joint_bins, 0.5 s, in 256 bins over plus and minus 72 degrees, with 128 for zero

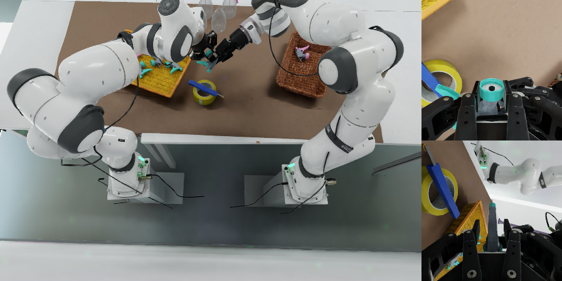R joints 15 14 9 -114 68 95 133, 379 31 200, -55 76 -33, -30 19 93, 41. L joints -11 -20 -35 -137 -28 144 -59, 408 45 210, 25 -34 -91, 54 -73 42, 32. Camera -278 19 1054, 33 1 -94, 3 -100 0

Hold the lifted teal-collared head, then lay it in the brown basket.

128 128 128 128 128 128 128 2 128 128 128 128 128 128 128 0
